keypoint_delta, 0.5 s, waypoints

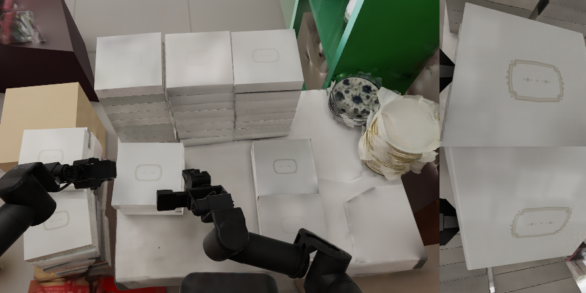R -101 1044 424, -37 64 67, 7 -70 71, 0. L -328 1042 425, 39 85 36, 10 35 -93, 0. Camera 1232, -1 90 44, 100 1 0

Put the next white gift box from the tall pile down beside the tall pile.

R566492399484498492481498492 L579493379502499501499496509
